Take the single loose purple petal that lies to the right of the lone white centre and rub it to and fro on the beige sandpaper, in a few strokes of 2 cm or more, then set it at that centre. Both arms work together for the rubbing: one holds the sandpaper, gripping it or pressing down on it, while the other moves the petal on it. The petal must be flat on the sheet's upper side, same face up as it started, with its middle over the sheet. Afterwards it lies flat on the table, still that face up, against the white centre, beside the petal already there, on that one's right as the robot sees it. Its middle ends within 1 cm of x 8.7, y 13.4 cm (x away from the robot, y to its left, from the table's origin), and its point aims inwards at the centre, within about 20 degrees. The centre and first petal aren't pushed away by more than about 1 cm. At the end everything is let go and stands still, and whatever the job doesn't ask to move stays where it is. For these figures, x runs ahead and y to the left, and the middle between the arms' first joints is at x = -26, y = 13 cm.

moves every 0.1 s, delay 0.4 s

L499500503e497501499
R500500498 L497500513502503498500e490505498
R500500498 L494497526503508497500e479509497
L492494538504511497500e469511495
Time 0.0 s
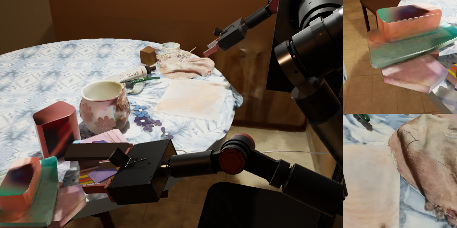C531 R533631587426564522528500596071e654609566 L455625400410535527528499596070e588615360

L494492549505515496500e460512493
L499489557503519496500e453511492
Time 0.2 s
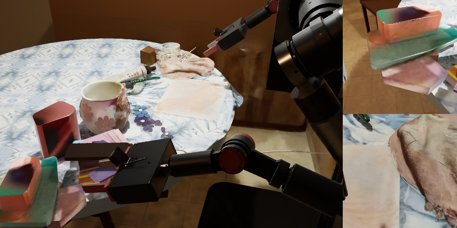C531 R533631587426564522528500596071e654609566 L455625401411536527529498596070e587615359

L505486562501523496500e447509492
L513485563499526496500e443506492
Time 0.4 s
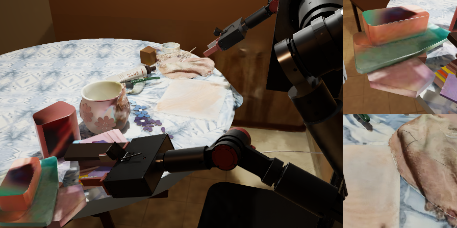C531 R533631587426564522528500596071e654609566 L453624407413537534535495594070e582617359

L523485560497528497500e442501492
L531487553494529498500e443496492
